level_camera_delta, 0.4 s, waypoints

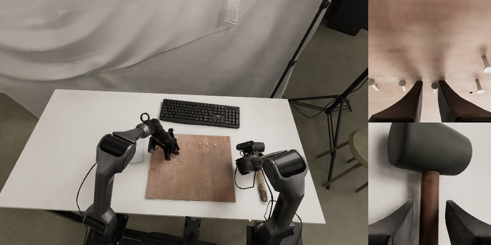R 361 918 410, 53 72 44, 82 -57 -4, 32. L -28 922 454, 46 89 -6, 6 3 100, 16. Camera 946, 1 83 56, 100 -1 0

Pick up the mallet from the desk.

R498500504501501502501 L498490505501499497500
